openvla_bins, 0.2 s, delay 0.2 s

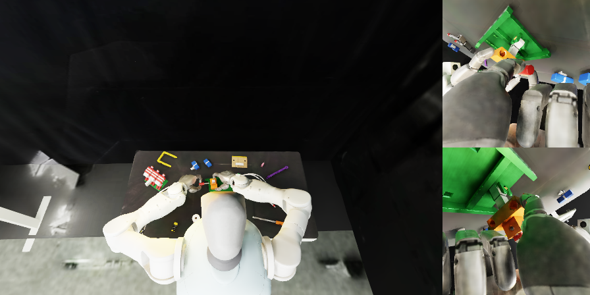R -29 230 1388, -50 52 69, 14 84 -53, 62, tips -44 -60 206, -42 -134 205, -18 -76 102, 2 -78 94, 20 -85 82. L -126 227 1361, 48 40 78, -17 -83 53, 11, tips -41 90 191, -42 109 193, -20 77 100, 0 79 94, 18 86 83. Camera 1366, 1 -54 -84

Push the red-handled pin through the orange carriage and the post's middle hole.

128 128 128 128 128 128 48 128 128 128 128 128 128 128 128 128 128 128 128 128 128 128 135 127 129 128 128 128 0 128 128 128 128 128 128 128 128 128 128 128 128 128 128 128
